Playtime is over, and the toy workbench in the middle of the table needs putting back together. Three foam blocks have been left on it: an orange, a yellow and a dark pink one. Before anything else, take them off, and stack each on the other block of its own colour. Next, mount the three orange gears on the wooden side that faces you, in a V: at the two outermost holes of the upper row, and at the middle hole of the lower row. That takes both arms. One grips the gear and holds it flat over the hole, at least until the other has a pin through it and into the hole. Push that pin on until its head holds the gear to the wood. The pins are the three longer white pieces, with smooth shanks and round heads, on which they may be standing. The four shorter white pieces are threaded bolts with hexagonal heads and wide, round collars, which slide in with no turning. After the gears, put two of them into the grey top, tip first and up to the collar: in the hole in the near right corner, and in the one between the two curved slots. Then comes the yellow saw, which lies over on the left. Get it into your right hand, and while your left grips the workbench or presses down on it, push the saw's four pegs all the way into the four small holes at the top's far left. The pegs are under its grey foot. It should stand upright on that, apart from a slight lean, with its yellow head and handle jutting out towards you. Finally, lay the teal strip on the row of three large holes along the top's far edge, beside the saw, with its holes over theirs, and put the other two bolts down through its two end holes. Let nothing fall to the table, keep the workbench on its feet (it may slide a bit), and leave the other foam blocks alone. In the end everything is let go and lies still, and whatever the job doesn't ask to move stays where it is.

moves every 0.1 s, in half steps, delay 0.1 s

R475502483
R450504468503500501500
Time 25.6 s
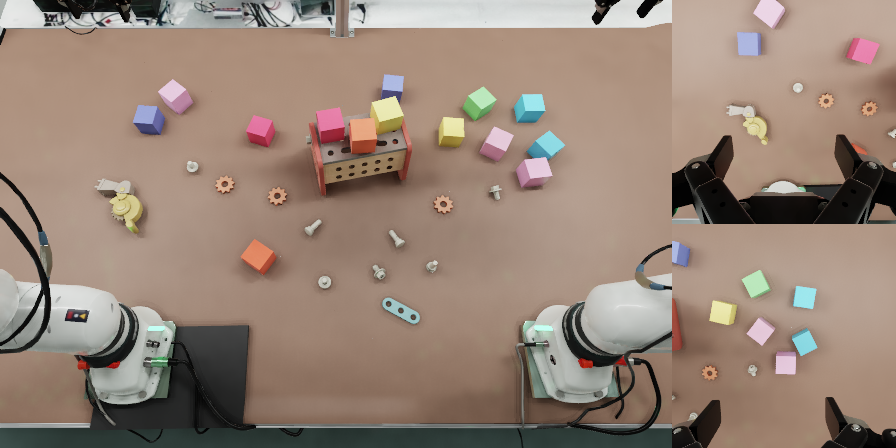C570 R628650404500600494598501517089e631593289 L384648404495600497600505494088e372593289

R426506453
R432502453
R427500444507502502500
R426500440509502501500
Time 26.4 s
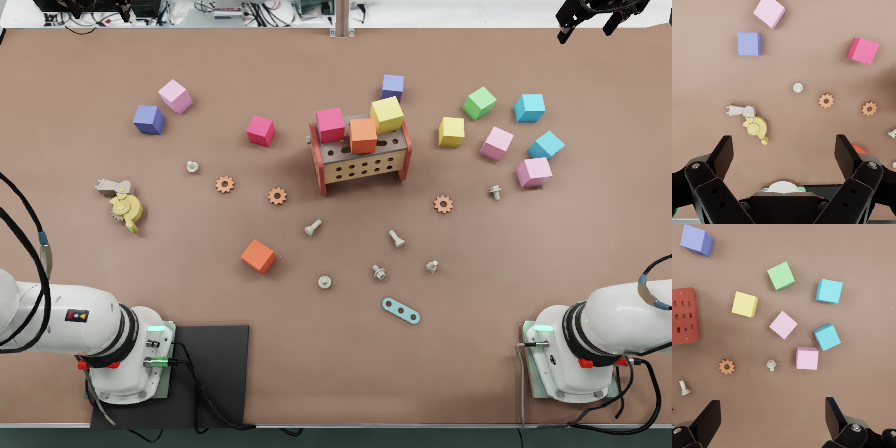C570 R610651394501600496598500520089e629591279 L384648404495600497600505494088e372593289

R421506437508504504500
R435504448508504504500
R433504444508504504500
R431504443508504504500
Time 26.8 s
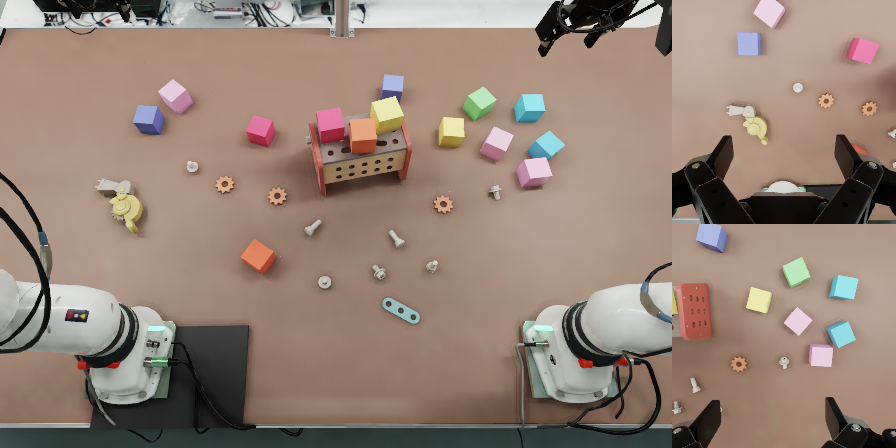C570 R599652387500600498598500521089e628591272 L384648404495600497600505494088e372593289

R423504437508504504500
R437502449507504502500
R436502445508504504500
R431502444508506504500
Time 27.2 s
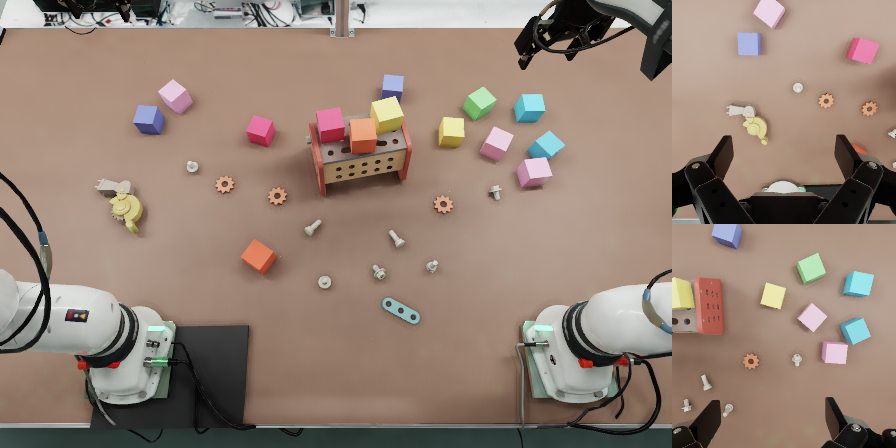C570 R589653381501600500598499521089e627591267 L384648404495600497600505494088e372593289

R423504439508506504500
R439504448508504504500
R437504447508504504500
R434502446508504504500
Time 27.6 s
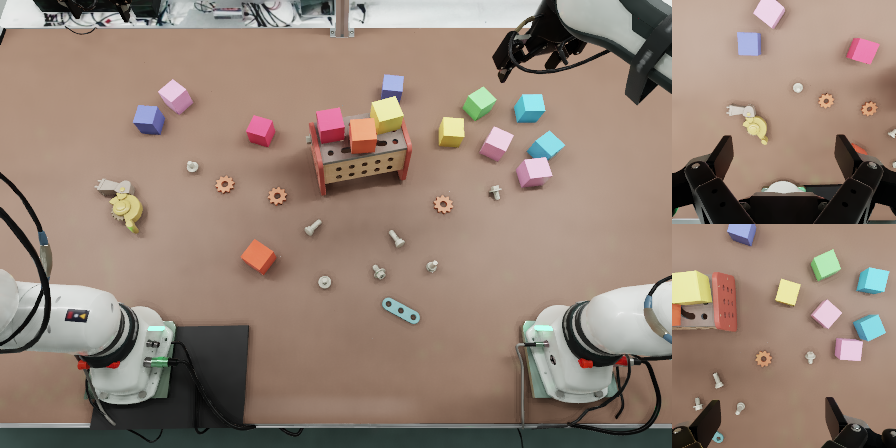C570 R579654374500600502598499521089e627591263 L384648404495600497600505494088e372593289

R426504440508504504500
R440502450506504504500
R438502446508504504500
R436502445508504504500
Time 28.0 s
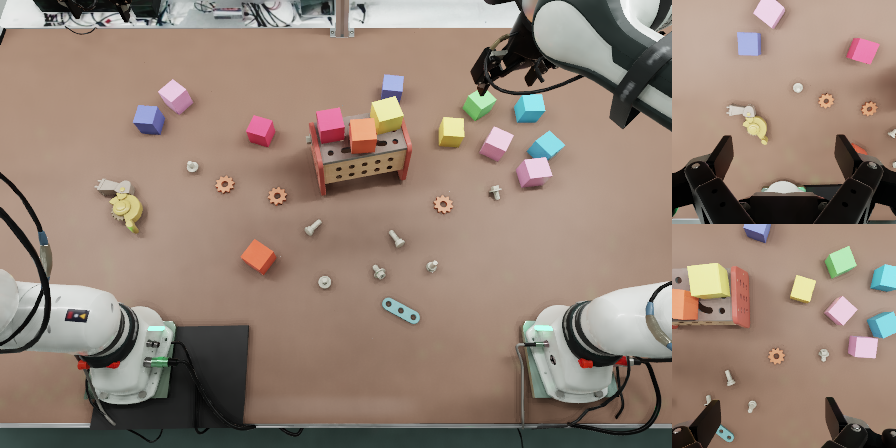C570 R570655368500600503598499522089e626591260 L384648404495600497600505494088e372593289

R426502440508504506500
R442502450506504504500
R441502448506506504500
R437502447506506504500
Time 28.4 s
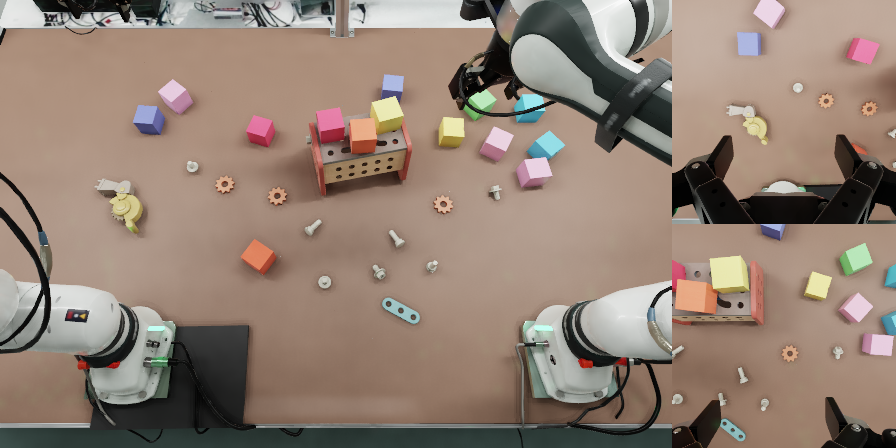C570 R560656362500600505597499522089e626591258 L384648404495600497600505494088e372593289

R427502444508504506500
R442502451508504504500
R440502450508504504500
R438502446506504504500
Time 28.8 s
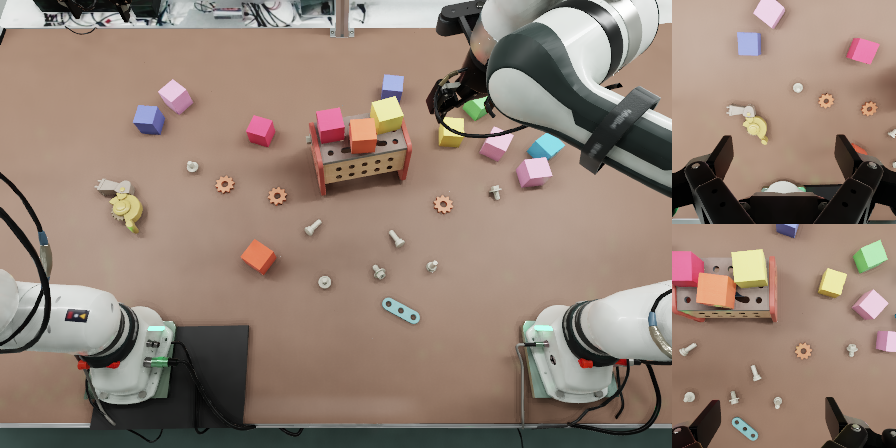C570 R550656356500600507597499523089e625592256 L384648404495600497600505494088e372593289

R429502443506504504500
R443500453506504504500
R438500453506504504500
R434498452506504504500
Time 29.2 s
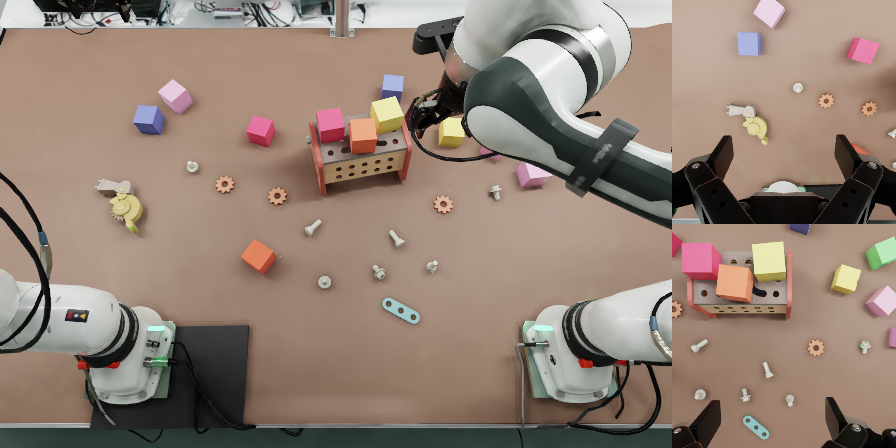C570 R540658348500600510597498523089e624592255 L384648404495600497600505494088e372593289

R427498450506504504500
R436498458504504505500
R440496463504504505500
R446496471502504506500
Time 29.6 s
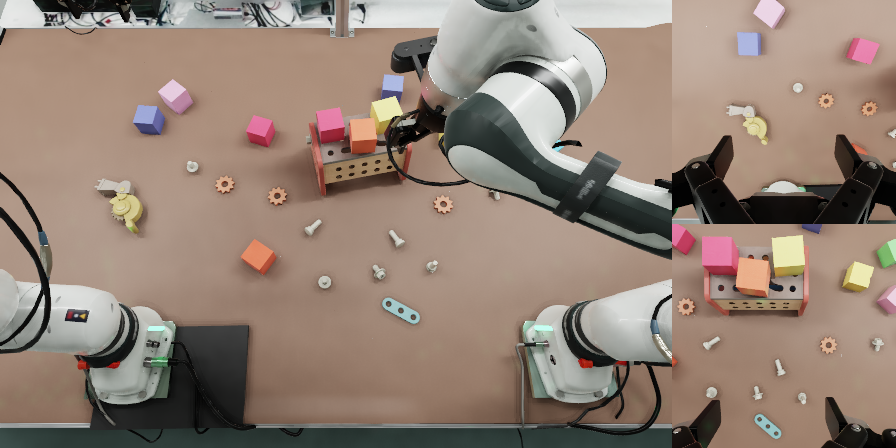C570 R532658341499599513597498523089e624592254 L384648404495600497600505494088e372593289

R450496476
R453498479
R456498483
R462498485501502502500
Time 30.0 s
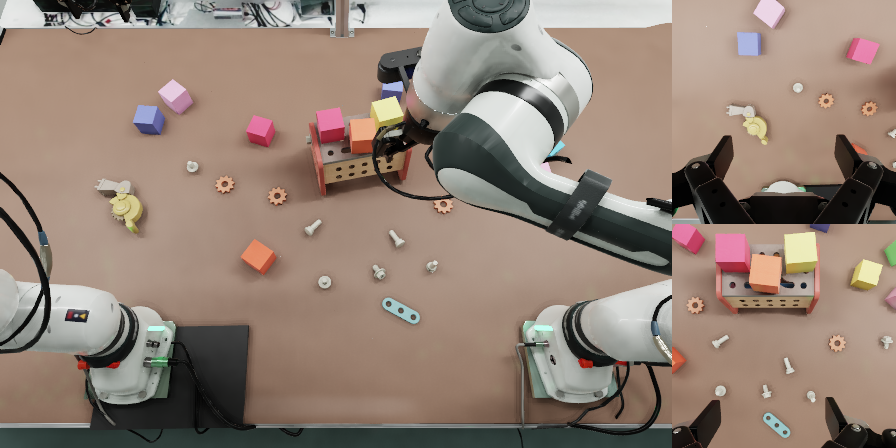C570 R527658337498599513597499522089e623592254 L384648404495600497600505494088e372593289

R465498488
R467496490
R470496493
R473496494
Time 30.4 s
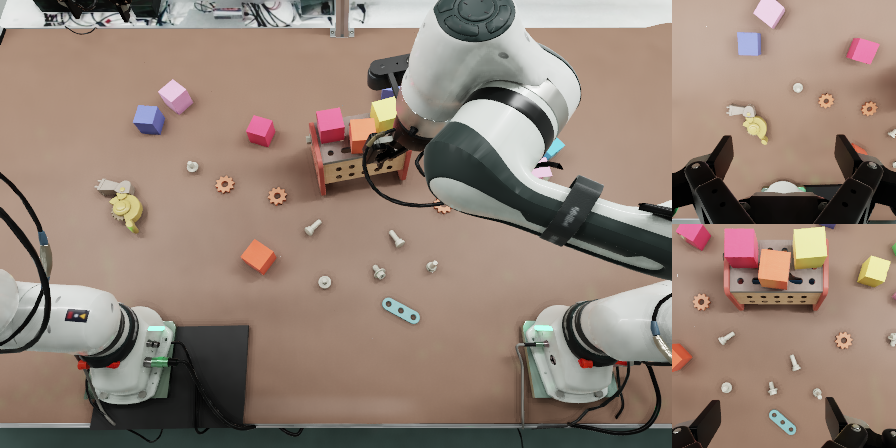C570 R524659335498599513597499523089e622592255 L384648404495600497600505494088e372593289

R479496499
R482496502
R487496504
R489494506
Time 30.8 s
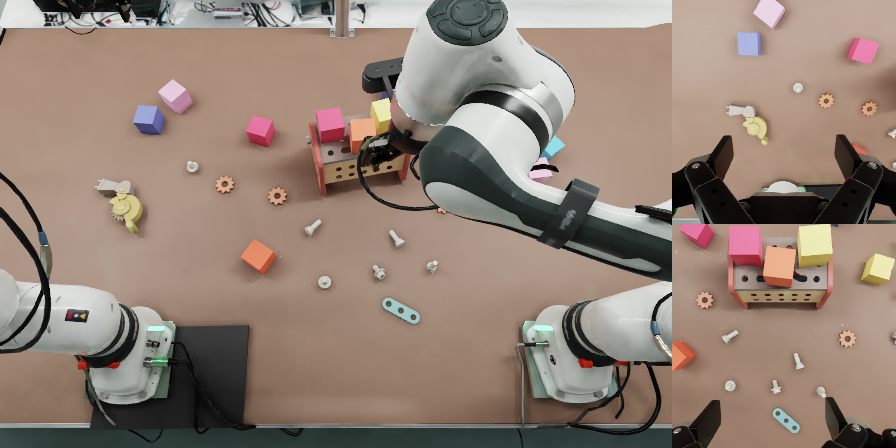C570 R522659334497599512597500523089e622592256 L384648404495600497600505494088e372593289

R489494506
R489494506
R490496503
R492498502
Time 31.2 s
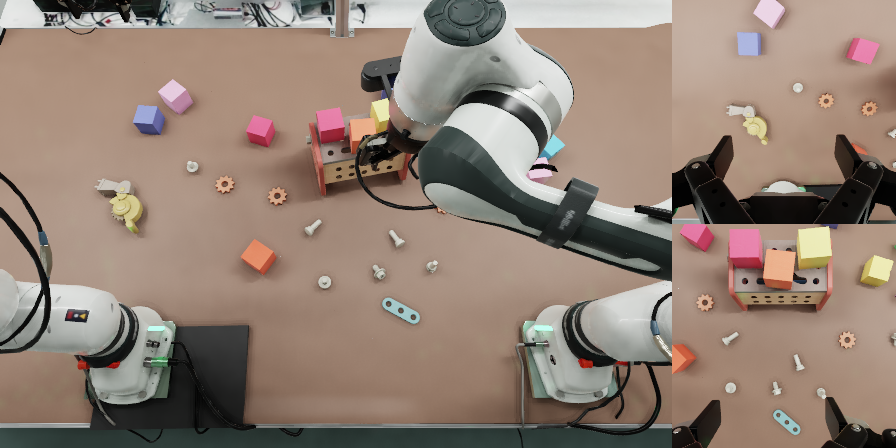C570 R521658334498599513598499522089e622592256 L384648404495600497600505494088e372593289

R496500501
hold
hold
hold
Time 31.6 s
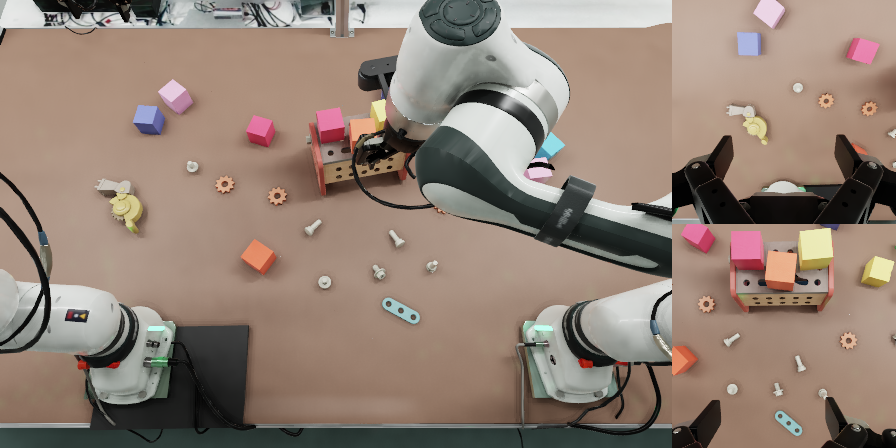C570 R520658335498599514598499522089e621592258 L384648404495600497600505494088e372593289

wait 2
R504516524497500499500 L522510497501490497500
R505532549493500498500 L545522496501478497500
R508548571489498497500 L565532494503468495500
R509558587485498499500 L580538493503464495500
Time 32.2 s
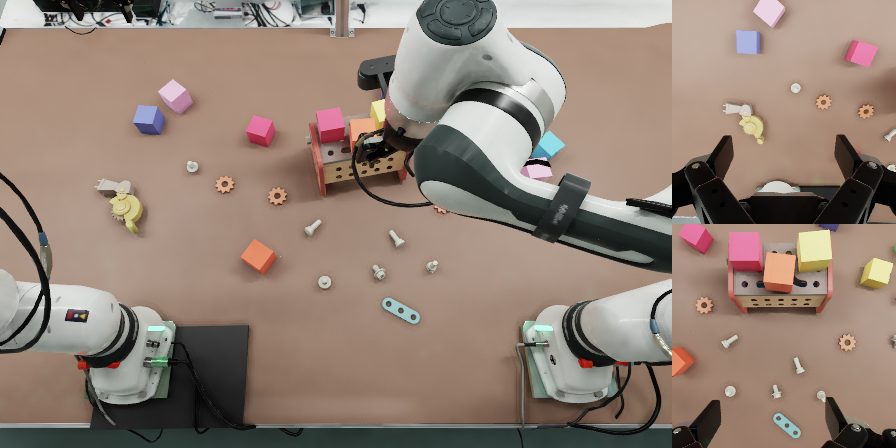C570 R521660337499599513598499522089e621592260 L386649404496600496600504499088e372593289

R508558596482496497500 L583540490504464494500
R508556596480494498500 L581540491504464494500
R505552593480492498500 L579538489504462494500
R506550590481492500500 L577536485502462493500
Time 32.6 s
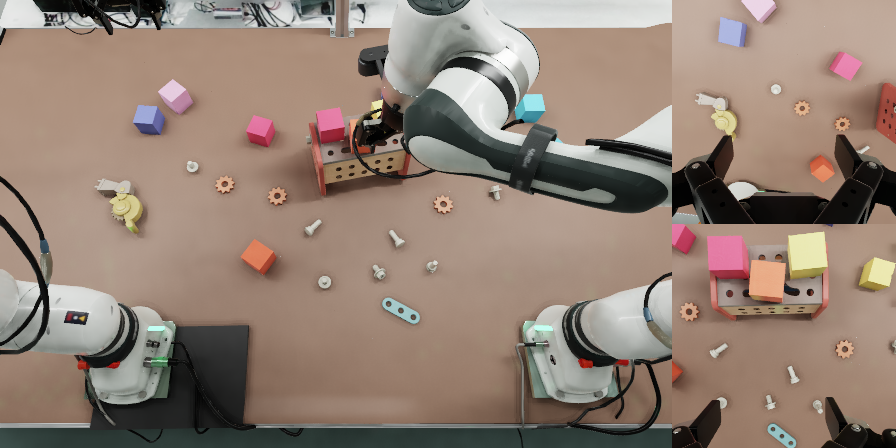C570 R522669350501600507598498520089e618592273 L398655403498600497598502517088e374593289

R506548589483492499500 L575534486502462493500
R509546585483490499500 L575534486502462493500
R509546585482490497500 L576534488504462492500
R511546585482490497500 L578536487502462493500
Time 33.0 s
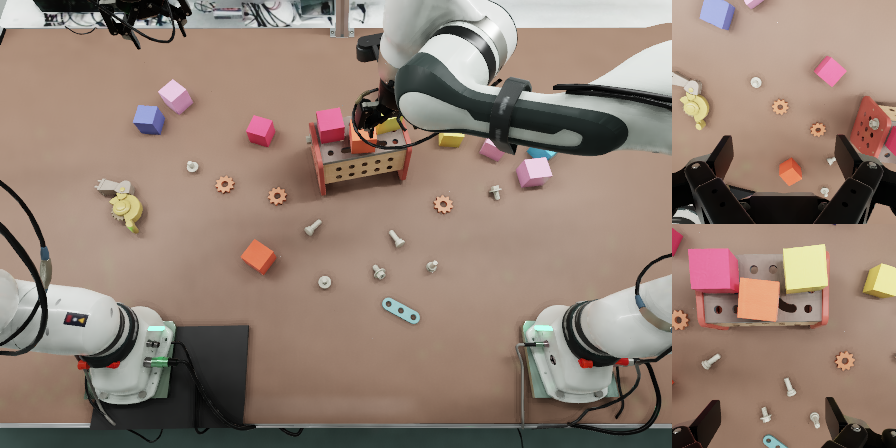C570 R523678363502600500598498521089e615595288 L409660402501600498594500535088e375593288

R513546584480492498500 L578536487502462493500
R513546584480492498500 L578536487502462493500
R512546582480490498500 L579536491502462493500
R510546583480490498500 L579538491500462494500
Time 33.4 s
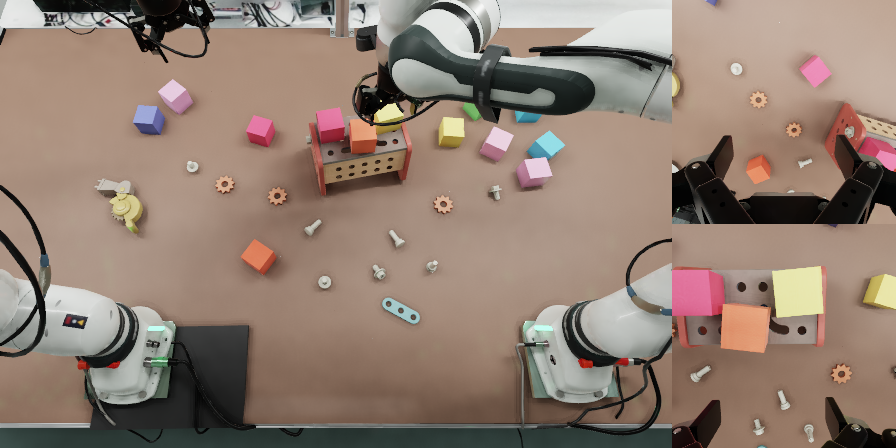C570 R524686375504600493597498522089e613601303 L420665400504600499585497552088e376593288

R508546582480490498500 L579538491499462492500
R506544582480490498500 L579538491499462492500
R503544581480490498500 L577538492499462492500
R503544581481490500500 L577538492499462492500
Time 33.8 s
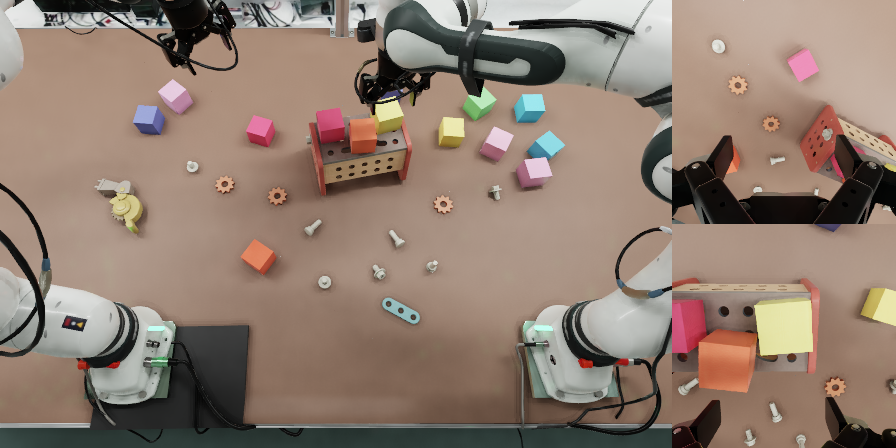C570 R527695389506599484597498524089e609612318 L432672399507600500572495569088e378594290

R502544584481490500500 L579536491499462492500
R500528559485490501500 L584538492498460492500
R497512535490492501500 L589542490497456490500
R496496514494492502500 L579536491498462492500
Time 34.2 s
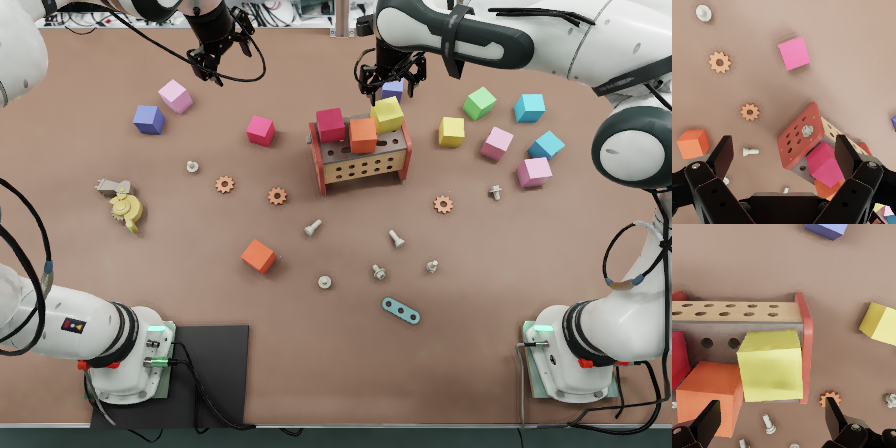C570 R527703399507597477597499524089e605623327 L443677398510599501557493582088e380595292

R501484502496492501500 L581538491497462490500
R506478498498490501500 L584538492497460490500
R508478498498492501500 L573534493497464490500
R508486499498492501500 L579536491497462490500
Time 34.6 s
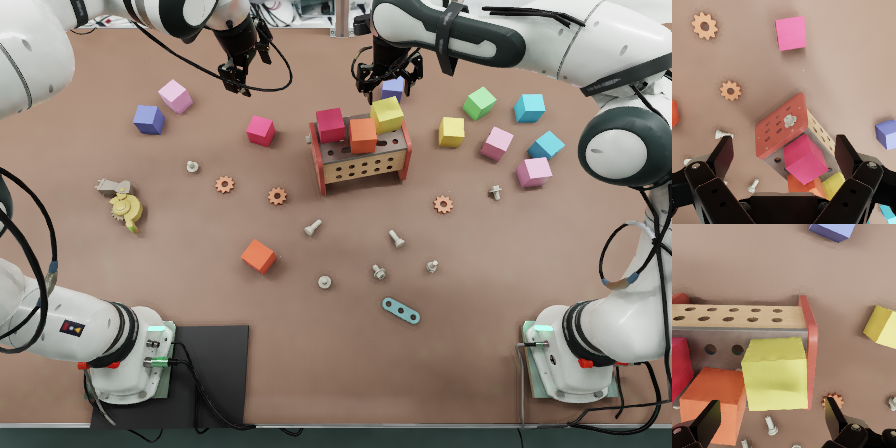C570 R526702400507597477597499526089e603626329 L455683397513599502541493591088e382596295

R508492498 L583538490495460491500
R506498498 L575534490495464491500
R503500497 L581536491495462491500
R501500496 L586536493495460491500
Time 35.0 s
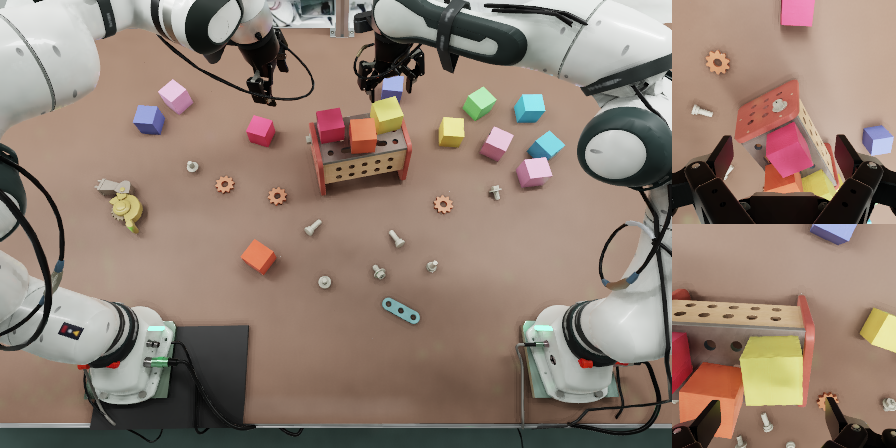C570 R527701400507597476596500528089e603626329 L464688395516599502525494597088e385597298

R501498496 L578532496495464491500
R501498496 L583532496495464491500
R501498496 L580530499495464491500
R501498496 L576528501496466493500
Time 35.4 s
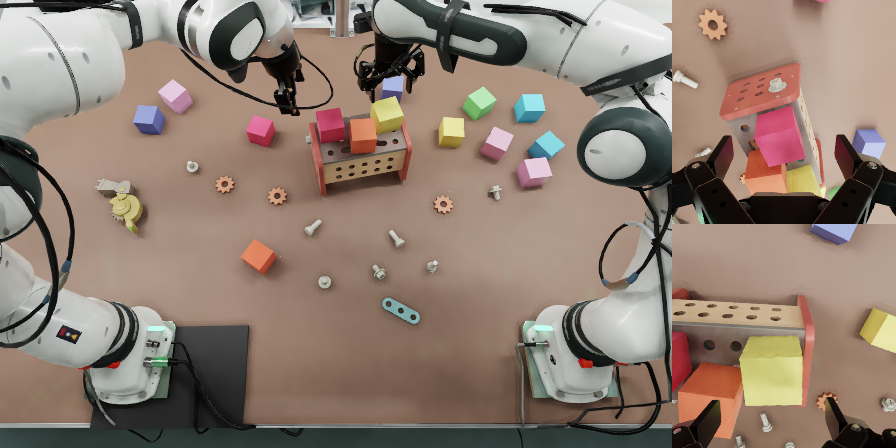C570 R527701400508597476596499529089e603626329 L475694394519598503507496600088e388599301

R501498496 L558518502496476495500
R501500496 L550516505498478494500
R501500496 L542512507499480496500
R501500496 L538510507499480496500
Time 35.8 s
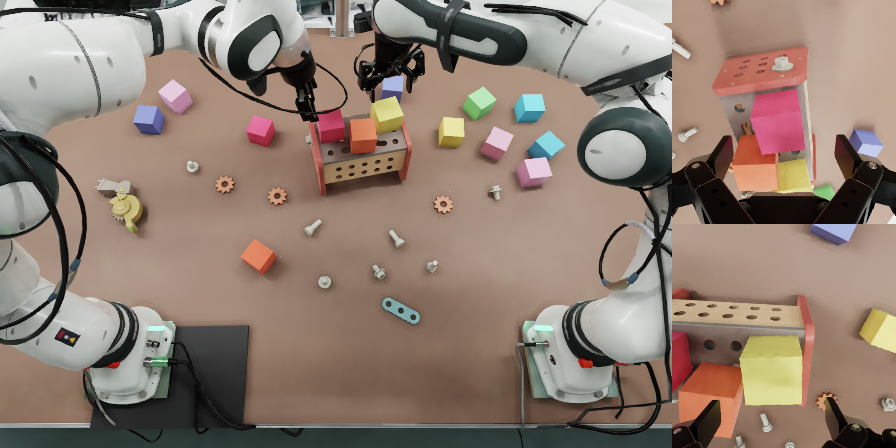C570 R527701400508597477596499529089e603626329 L483698393522598503493498600088e391602304

R501500496 L535508505499484498500
L533508506499486498500
L530506507499488498500
L528506508501488497500
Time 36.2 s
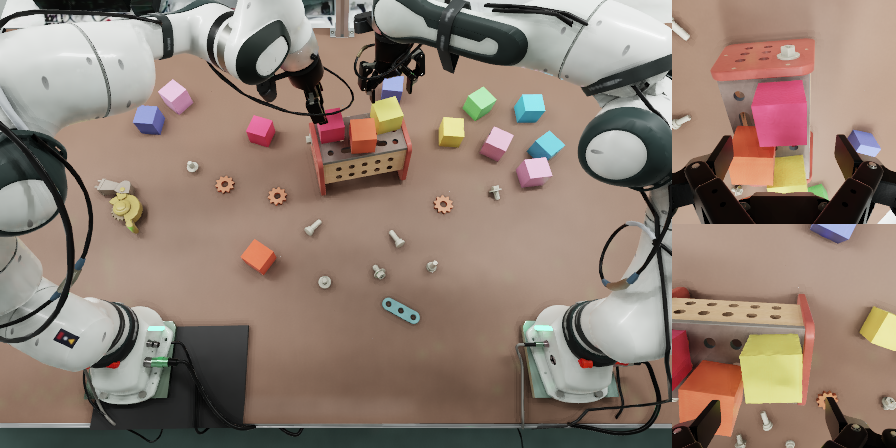C570 R527701399508597476596500528089e603625329 L487700392523597503486500599088e393603305

L526506508502488499500
L525506507502488499500
L520504508502492499500
L514502510
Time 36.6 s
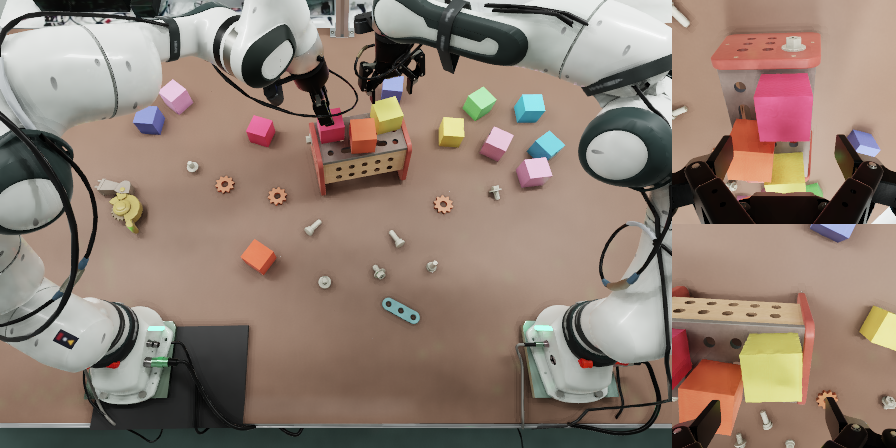C570 R527701399508597476596499528089e603625329 L490701391524597503482501598088e394604306

L508500512
L506498511
L506498511
L505498509
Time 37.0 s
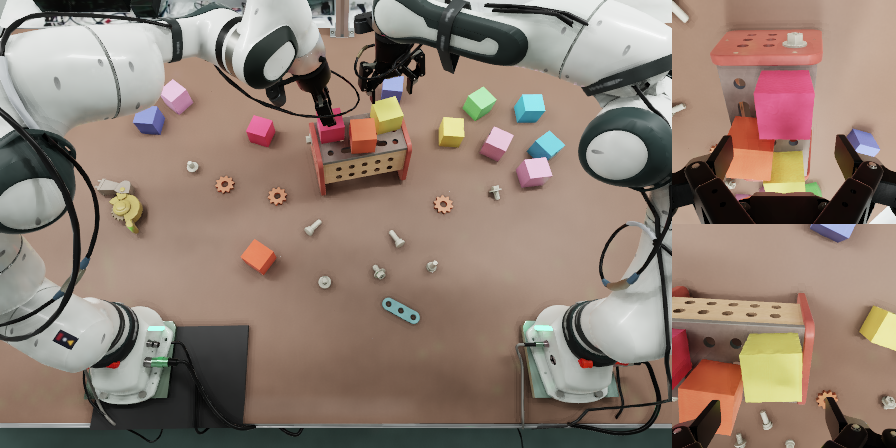C570 R527701399508597476596499528089e603625329 L491701392524597504481501598088e394604306

L504500505
L503502503
hold
hold
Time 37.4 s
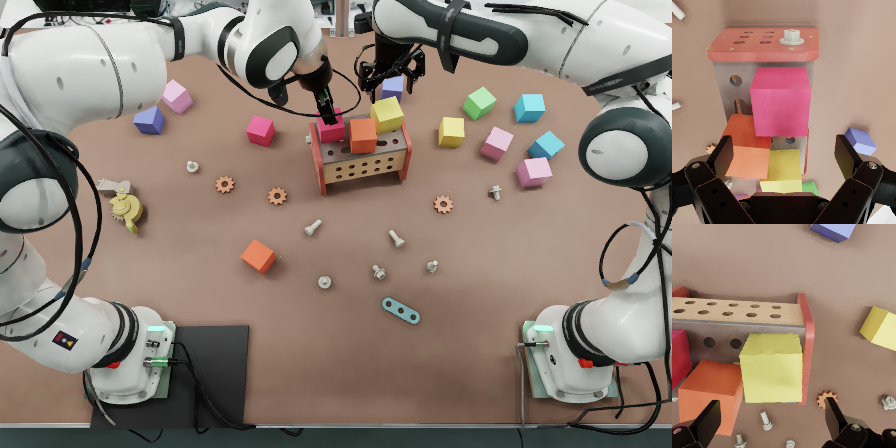C570 R527701399507597476596500528089e603625329 L492701393524597505480500598088e395604307

hold
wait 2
R495522497 L496518495
R491542499 L493540492
R493540498 L493538492
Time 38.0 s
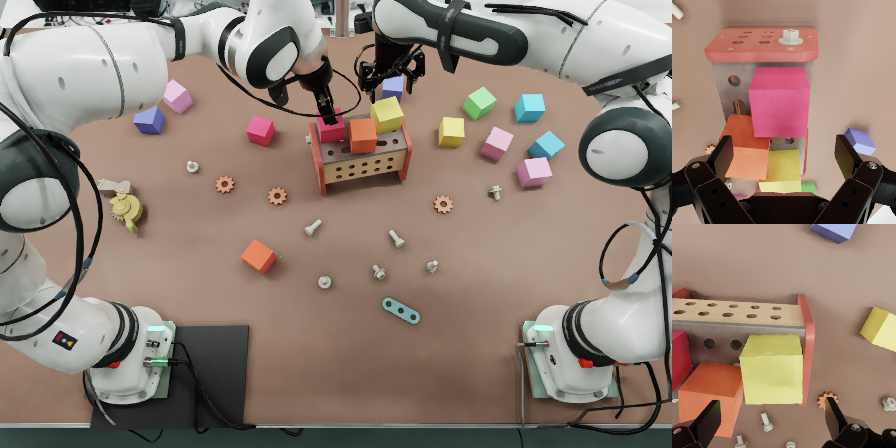C570 R527703399507597476596500528089e603625329 L492702393524597505480500598088e395605307

R496548499 L491548492
R496546501 L491546492
R495546504 L491544492
R495544504 L493538492
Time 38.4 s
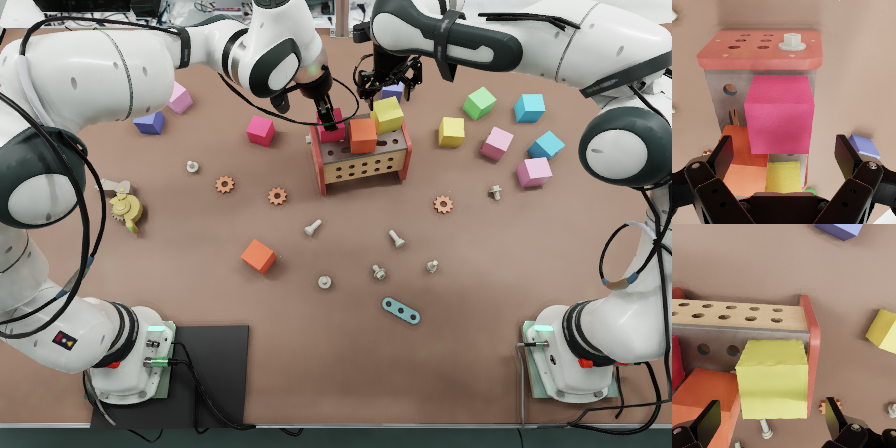C570 R527708399507597476596500529089e603625329 L491709393524597505480500598088e396606309

R493538504 L493532492
R493534504 L494526494
R494530506 L492524494
R494528506 L492522494
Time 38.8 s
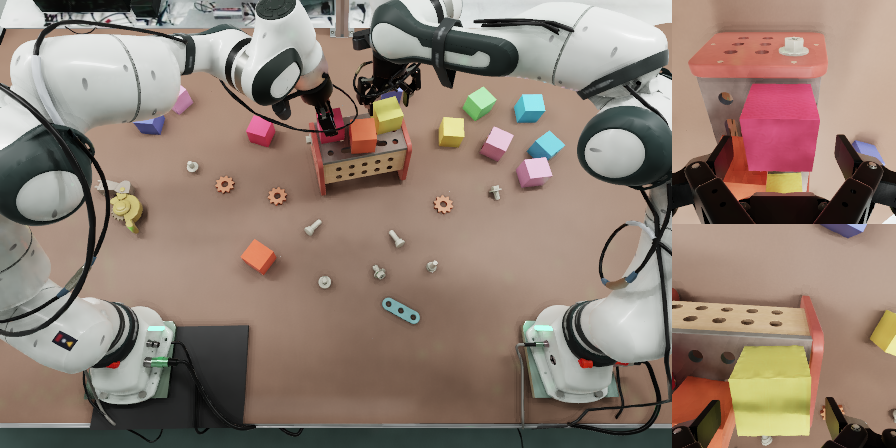C570 R527712398507597476596500529089e604626330 L491713393524597505479500598088e397607310

R494528506 L492522494
R494526506 L491520492
R494522506 L491514492
R494516506 L493510492
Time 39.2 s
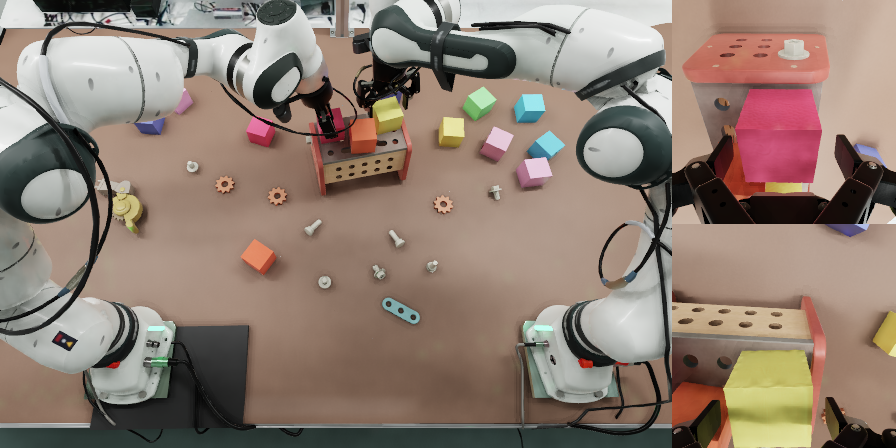C570 R527715398507597476596500529089e604626330 L491716393524597505479500598088e397608311

R494512506 L492506494
R494510506 L492504494
R494510506 L492502494
R494508506 L492502494
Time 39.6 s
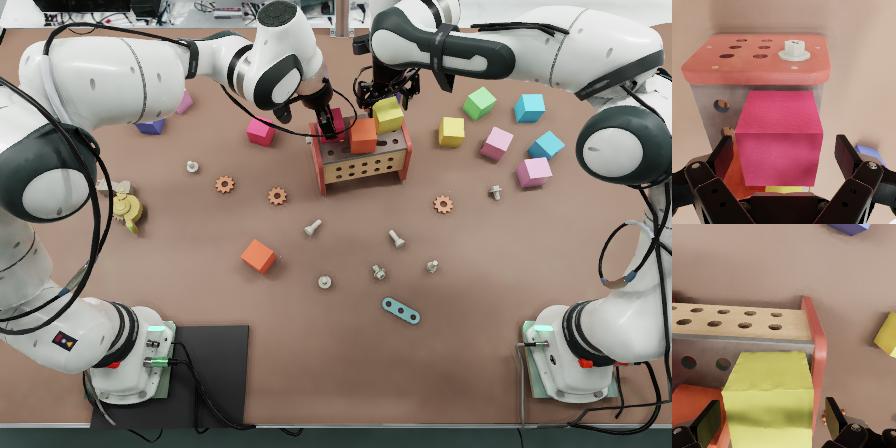C570 R527716398507597476596500529089e604627330 L491716393524597505479500598088e397608311

R494506506 L494502494
R494504506 L494500494
R496500506 L494498496
R496498506 L494496496
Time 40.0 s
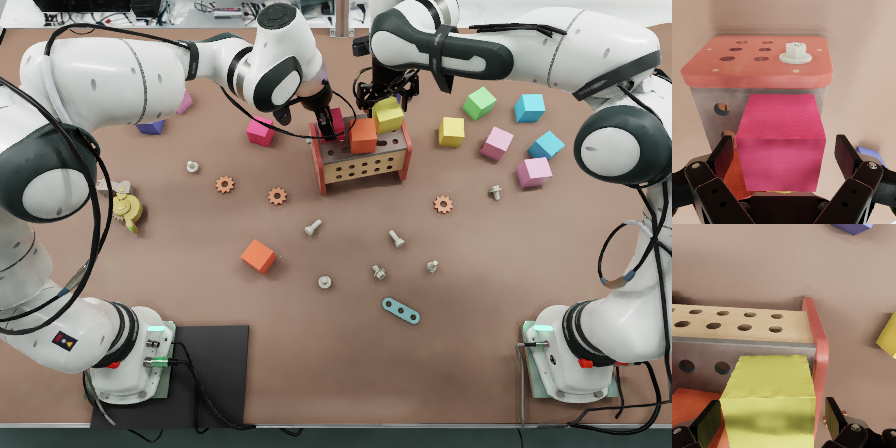C570 R526717399507597475596501528089e603627331 L491717392524597505479500598088e397608311

R497496503 L495494497
R498498501 L495494497
L497494497
L497496497
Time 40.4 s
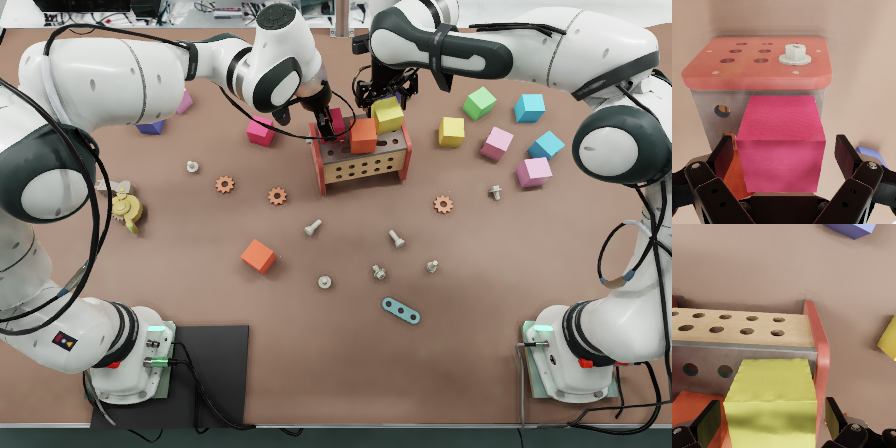C570 R526717400506597476596501528089e603628331 L491717392524597505480500598088e397607311

hold
hold
hold
R502498499500502500460 L502502499498500501460
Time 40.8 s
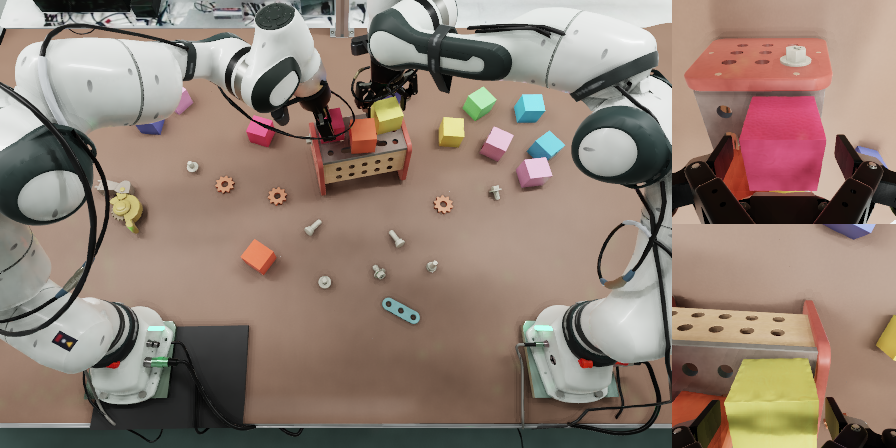C570 R526717399507597476596500528089e603628331 L490716392524597505480500598088e397607310

R500498500500502500460 L503500501498500501460
R500498500500500500460 L503500501498500501460
R500500500500500500460 L503500501498500501460
R500500500500500500460 L503500501498500501460
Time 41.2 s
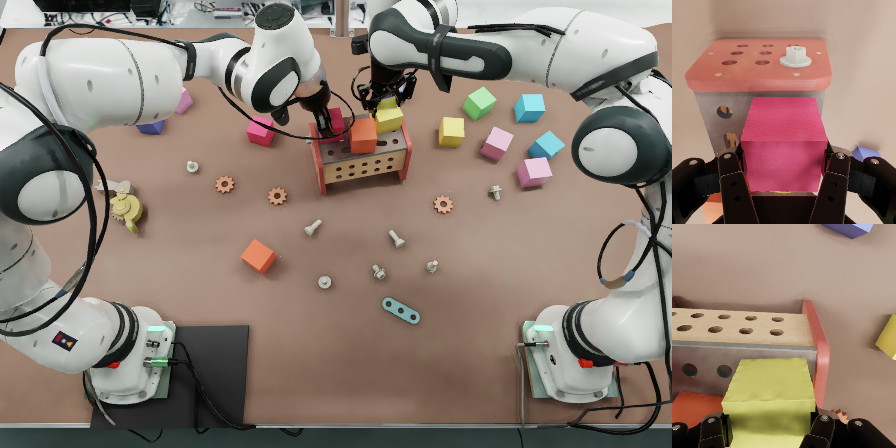C570 R526717399507597476596500528058e603628331 L490716392524597505480500598053e397607310

R499500498500500500460 L503500501498500501460
R499500498500500500460 L503500501498500501460
L503500501498500501460
hold
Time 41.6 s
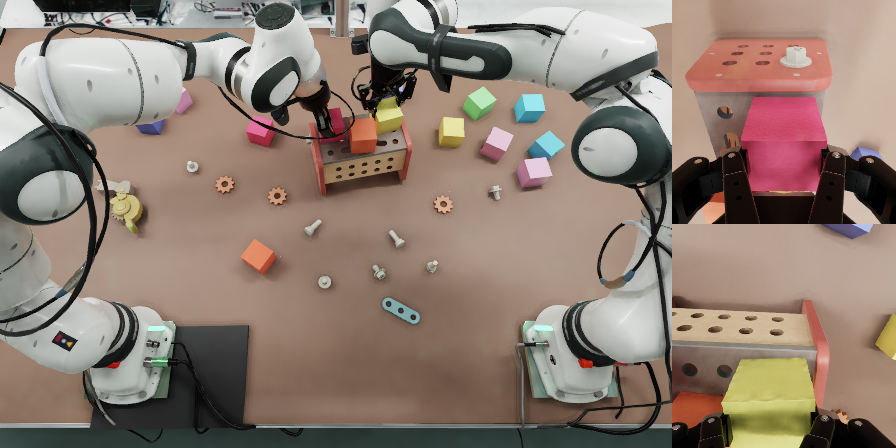C570 R526717399507597476596500528058e603628331 L490716392523597505480500598053e397607310

L504502501
L505502503
L504504501
L503504501
L503504501
L503502501
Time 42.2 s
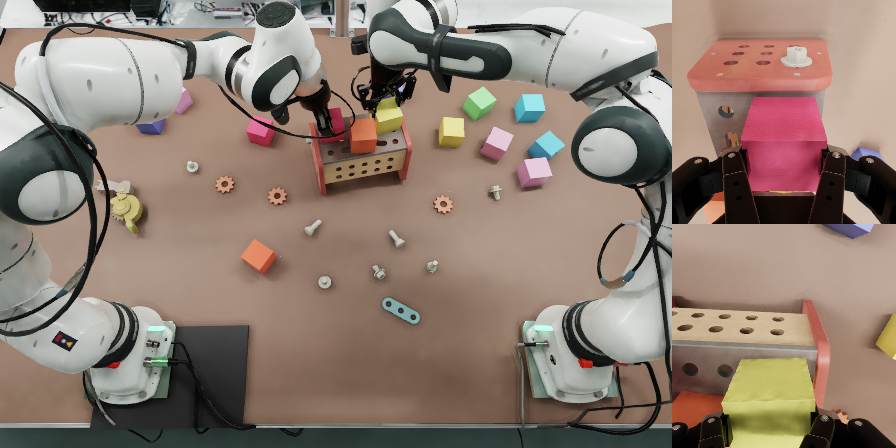C570 R526717399507597476596500528058e603628331 L490716392523597504480500598053e397607310

hold
hold
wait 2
R505466503 L498466501
R506432506 L496432501
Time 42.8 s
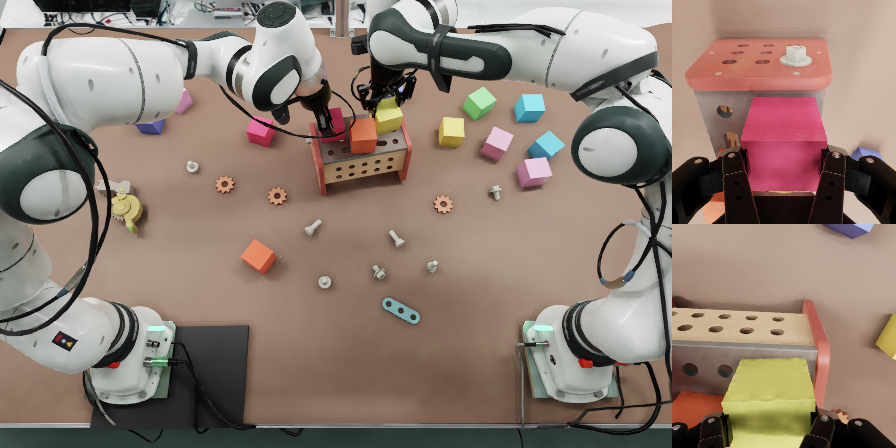C570 R526717399507597476596500528058e603628331 L490716392523597504480500598053e397607310

R525406532500504500490 L476400510500508500490
R541390554501508502490 L456376514500512500490
R554408569501510502490 L429392521500518500490
R565436576501512502490 L411416525500522500490
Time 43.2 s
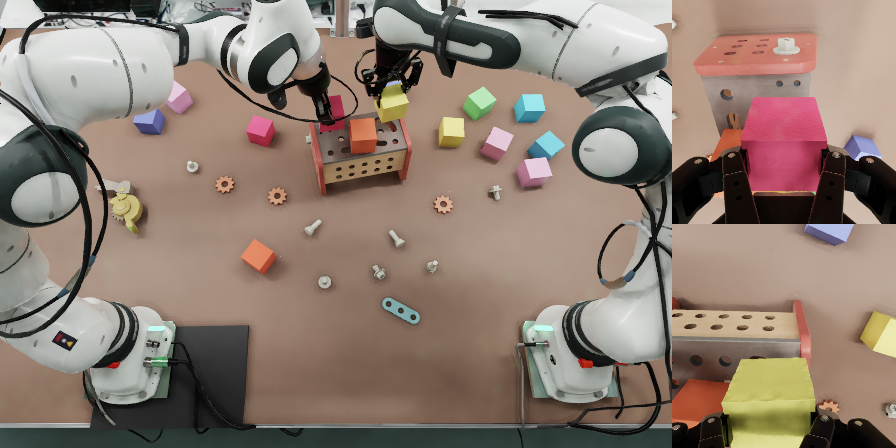C570 R529705403508597476597498525058e603628331 L489705395523597503484500599053e395606309

R567464577499510504490 L404444527500524500490
R546488559497506505490 L427470515500518500490
R550508549496506506490 L432492516500518500490
R557518545496506506490 L431508514500522500490
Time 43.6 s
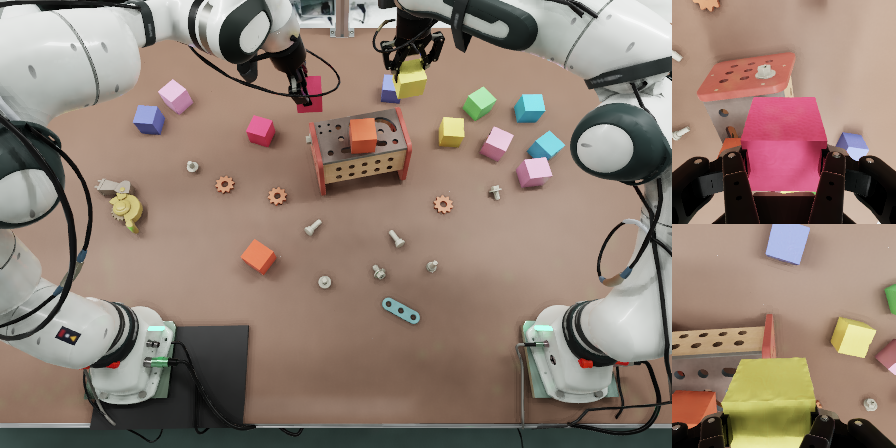C570 R540698414507597477599497516058e605630333 L476696401523597501496500600053e390603307

R571522544497508505490 L420518520500526500490
R557514534498506507490 L431516514498518501490
R561522526499506509490 L431526514497518499490
R562530518499508509490 L433536515497520499490
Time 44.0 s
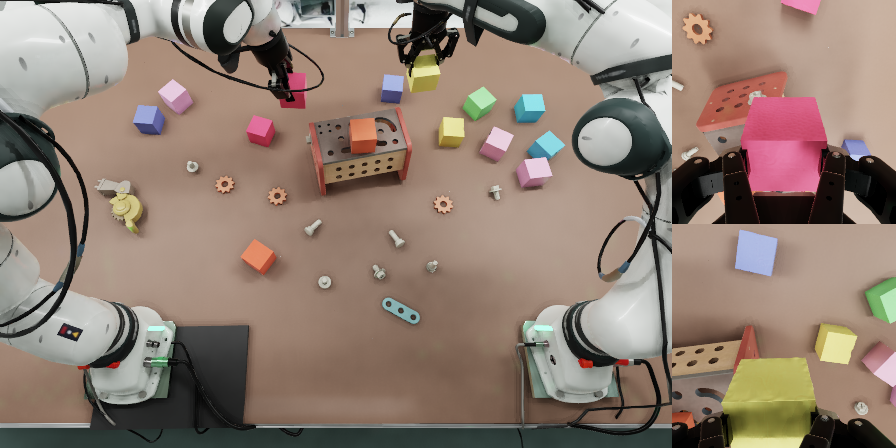C570 R550702420506597477599497510058e609631335 L466699405522597499506500600053e387603308

R573540510498510507490 L428546519499522498490
R563528500497506505490 L442540515499516498490
R566530491497508505490 L444546514499516498490
R566534483499508504490 L446552515499516498490
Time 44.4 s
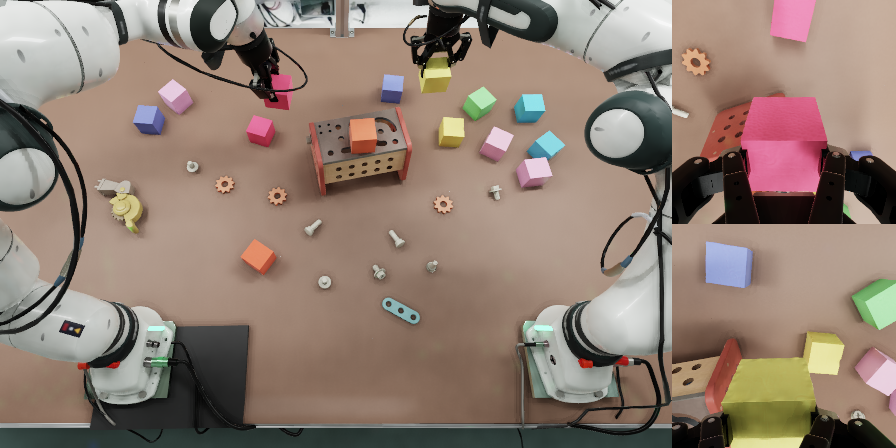C570 R559709423503597476600497504058e614629336 L456705408522597496516501599053e385604311

R573544478500510506490 L443562519501518497490
R562534476499508504490 L456552514501514497490
R560540466499508504490 L459560515501512496490
R556544459499506504490 L463566516503512495490
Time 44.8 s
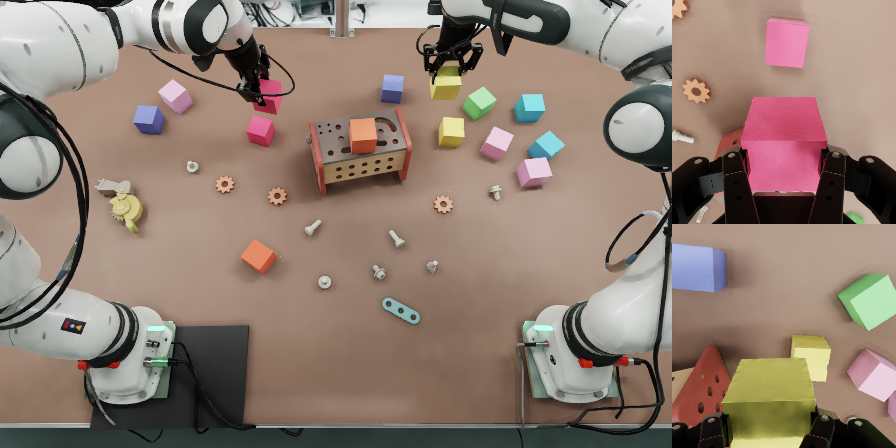C570 R567716422502597475600498499058e619625334 L449713411521597493524502597053e384606315

R556554452501508504490 L459574517503512497490
R547540457499506504490 L468558512503508497490
R545538458499506504490 L472558511503508497490
R540534462501506504490 L476552510503508497490
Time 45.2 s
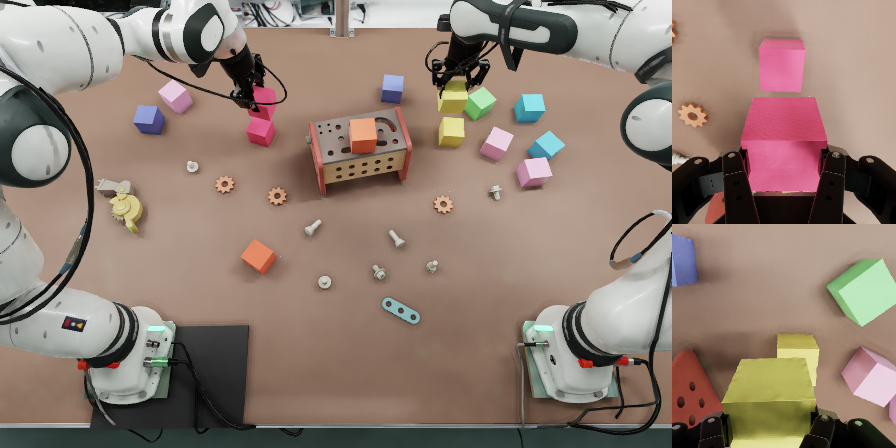C570 R572724418501597475600498496058e623622333 L444722413521597492529502596053e384609319

R535534465502506506490 L475550508503508497490
R533530466502506506490 L477546507503506497490
R525516473502506506490 L483532506
R520510479502504506490 L486528502
